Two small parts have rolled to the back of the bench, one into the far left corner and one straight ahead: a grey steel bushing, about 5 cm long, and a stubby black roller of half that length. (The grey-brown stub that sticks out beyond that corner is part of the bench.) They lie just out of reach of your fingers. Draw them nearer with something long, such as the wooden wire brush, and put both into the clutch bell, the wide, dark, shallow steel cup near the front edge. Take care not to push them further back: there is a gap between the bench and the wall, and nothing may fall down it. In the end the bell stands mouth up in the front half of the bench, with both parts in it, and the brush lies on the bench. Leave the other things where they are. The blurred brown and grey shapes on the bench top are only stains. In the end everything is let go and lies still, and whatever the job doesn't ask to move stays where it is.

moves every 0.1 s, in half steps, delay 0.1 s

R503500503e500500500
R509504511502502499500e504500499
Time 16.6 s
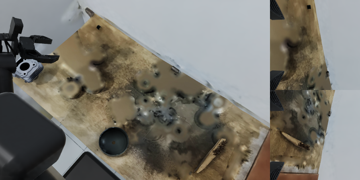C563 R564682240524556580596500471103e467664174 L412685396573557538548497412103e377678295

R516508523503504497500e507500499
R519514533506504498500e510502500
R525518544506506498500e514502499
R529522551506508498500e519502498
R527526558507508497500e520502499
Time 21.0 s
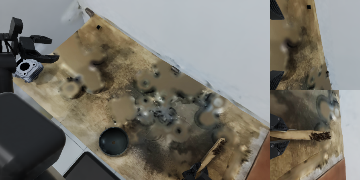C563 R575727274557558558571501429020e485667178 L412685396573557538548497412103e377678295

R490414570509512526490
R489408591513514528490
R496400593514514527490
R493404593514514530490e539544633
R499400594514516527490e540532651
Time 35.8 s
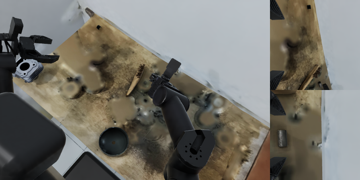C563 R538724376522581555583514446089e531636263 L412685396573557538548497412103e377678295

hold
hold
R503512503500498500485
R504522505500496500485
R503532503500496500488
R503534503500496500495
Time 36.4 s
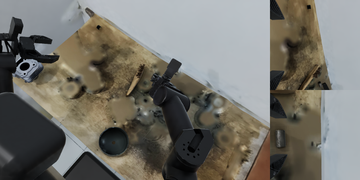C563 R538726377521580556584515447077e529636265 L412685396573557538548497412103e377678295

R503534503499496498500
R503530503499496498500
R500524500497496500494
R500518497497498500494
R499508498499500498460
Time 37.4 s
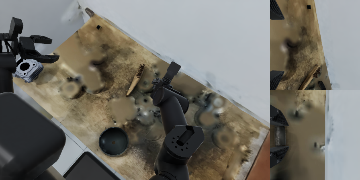C563 R539733378519580556585515450046e526637267 L412685396573557538548497412103e377678295

R498464494
R494424489
R480402472
R460408450
R447418438
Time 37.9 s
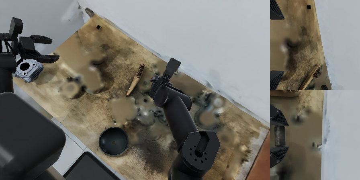C563 R536720372520581555585513449046e534633260 L412685396573557538548497412103e377678295

R445418439
R448416439
R448418436
R448418436
R448418436
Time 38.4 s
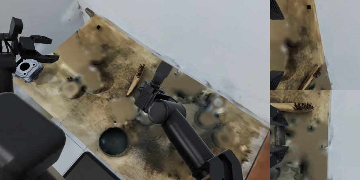C563 R522701355520581555585513450046e545630245 L412685396573557538548497412103e377678295

R469450466
R491480495
R503494500
R504496502
R504496502
R501496502
hold
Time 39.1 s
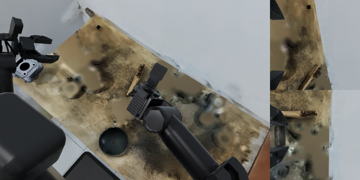C563 R517693349519581556586514450046e548628240 L412685396573557538548497412103e377678295

hold
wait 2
R464522478490490500490e498500507
R381574414464466503490e491498528
R302618326436436503490e483496549
R295616260423420501490e478492559
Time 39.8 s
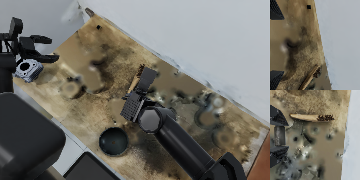C563 R495706330506593537595506469046e546627243 L412685396573557538548497412103e377678295

R352582254432424499490e479490553
R424542327456448497490e485490535
R476516426482478497490e493496516
R496504485496494498490
hold
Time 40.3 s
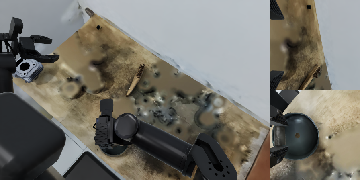C563 R475717295500600504600500505046e543626252 L412685396573557538548497412103e377678295

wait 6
R502512499
R502524499
R499530498
R497530497
R497530497
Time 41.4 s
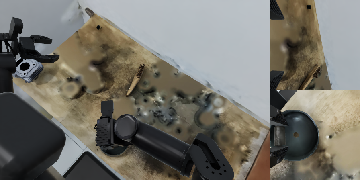C563 R476721295500600504600500506046e542628252 L412685396573557538548497412103e377678295

R497532497
R497532497
R497526497
R497518497
R497514500
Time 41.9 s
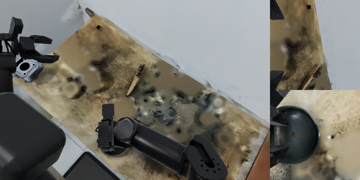C563 R476728295500600504600500506046e541631252 L412685396573557538548497412103e377678295

R497508500498502501514
R497504500498502501513
R497500500500500500511
R497500500500500500505
hold
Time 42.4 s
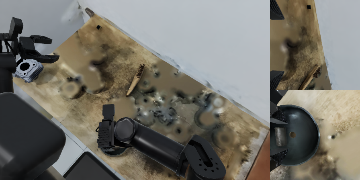C563 R475730295500600503600500505057e541631252 L412685396573557538548497412103e377678295

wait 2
R500454500
R500408500
R520390499504500499511
R537394485504500499511
R558412473513504500529e549430424
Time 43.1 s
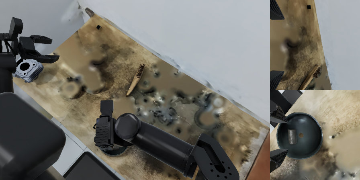C563 R476713292499600502600500505062e545624248 L412685396573557538548497412103e377678295

R571428470522506498524e551436389
R578436460523508497517
R573438456524508498507
R574436458524510498500
R574436458523510500500
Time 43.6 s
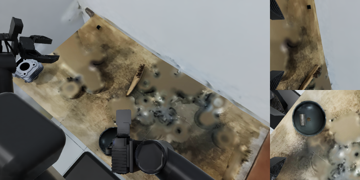C563 R494696282501598520600499500089e553611218 L412685396573557538548497412103e377678295

R577436461523510497500
R579434461525510495500
R577434461524510498500
R581434463525512495500
R583434463525512495500
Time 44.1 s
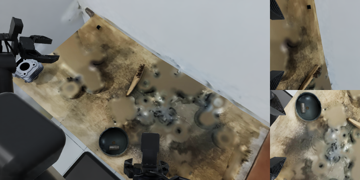C563 R511680271502592539600500493089e541605177 L412685396573557538548497412103e377678295

R581434460525512495500
R584432460525514495500
R582430462525512495500
R555456479516510495500
R525480495506506495500
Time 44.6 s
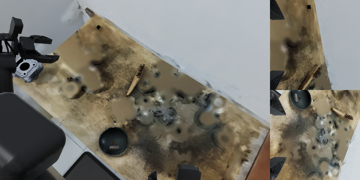C563 R529665261507583555599501486089e514613152 L412685396573557538548497412103e377678295

R503496500
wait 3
L501500502e500500500
L507502505e500500500
L516504510503500500500e503500500
L528506516504500499500e504500499
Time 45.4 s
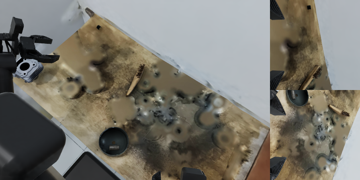C563 R531664261509582556599500484089e512615151 L412686396572557538548497413103e377678295

L538508518506500498500e506502501
L545508520509502498500e506502501
L553510521509502498500e508502501
L560512523507500497500e510502502
L570510523509498495500e510502502
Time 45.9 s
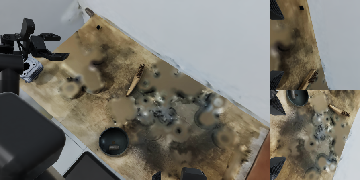C563 R531664261509582556599500484089e512615151 L424688403573553543549503413103e378679295

L576510524509498495500e510502502
L582510519509500495500e511502504
L586510518511498494500e513502503
L592508515509496492500e511502501
L594510508508496491500e513502503
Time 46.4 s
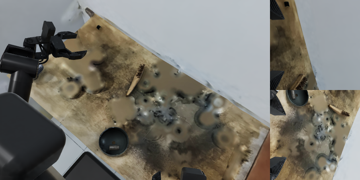C563 R531664261509582556599500484089e512615151 L442690409573546551553509416103e381679295

L596508504508496491500e513502503
L595510500505494491500e513502503
L597510493504492489500e514502501
L595510487504492489500e513502500
L592514480502490490500e513502500
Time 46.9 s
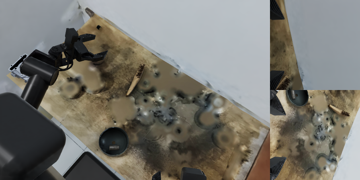C563 R531664261509582556599500484089e512615151 L465692411572535560561509421103e384679295

L585516475499488493500e513502500
L582520467497490493500e513502500
L573520464497488493500e512502498
L567526459495486494500e510502497
L562530452493488495500e510500497
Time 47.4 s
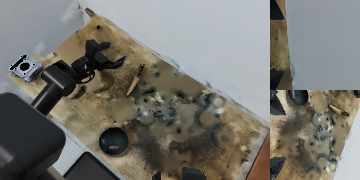C563 R531664261509582556599500484089e512615151 L484696405566531569572504430103e386680295

L554532449492488496500e510500497
L545534448493486498500e509500495
L540538444493486501500e509500495
L532542441490486503500e509500495
L526538440490486503500e507500497
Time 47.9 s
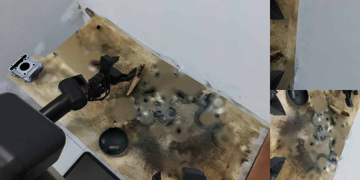C563 R531664261509582556599500484089e512615151 L494706392555535576581498442103e389680294

L522536441491488502500e507500497
L515538442491490505500e506500495
L507538445491490508500e505500496
L504532448492490506500e505500496
L503528453494492505500e505500496
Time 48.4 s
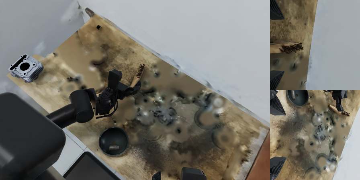C563 R531664261509582556599500484089e512615151 L496715378543544579588498453103e390680293

L502526458494494505500e503500497
L498522463494494505500e504500499
L499516470497494505500e504500499
L499512480e503500500
L503506487e503500500
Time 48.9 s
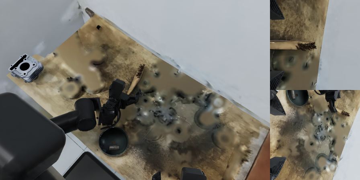C563 R531664261509582556599500484089e512615151 L495721369536549579591500459103e391680292

L501502494e501500502
hold
hold
hold
hold
L500514500498498501460
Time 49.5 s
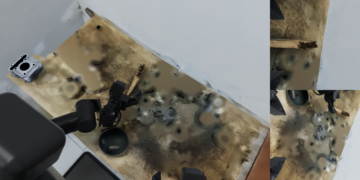C563 R531664261509582556599500484089e512615151 L496721368536549579591500459103e391680292

L500526500498498501460
L502528499499498498460e499498527
L503526500502500499468e496498537
L502526506504502502484
L501528502500500500492
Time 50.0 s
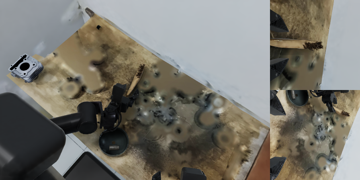C563 R531664261509582556599500484089e512615151 L495728368535550580592499460057e391680296

L502528499
L502518499e503496529
L503508500500500500460e500496531
L503496507504500502460
L503496503503500500460
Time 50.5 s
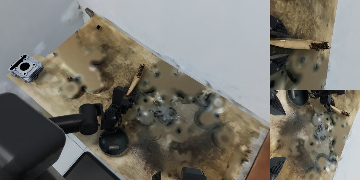C563 R531664261509582556599500484089e512615151 L495733368534550579592499461033e391679299

L504498499500500500477
L503498500500500500482
L501498502500500500482
L501498502500500500482
L499458506
L495418509
L478404543
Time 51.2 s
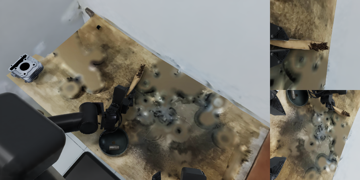C563 R531664261509582556599500484089e512615151 L495728368534551579592500461019e390679301

L462416567e455484562
L450418584e453480569
L455412588
L472444554
L489476522
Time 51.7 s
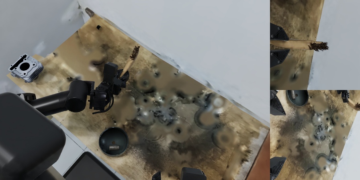C563 R531664261509582556599500484089e512615151 L487709383534550579592499461019e381676312

hold
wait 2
L498500510499498498490e498500501
L489500537495492494490e505498509
L476494579491480489490e512494518
L461486617486470483490e521492529
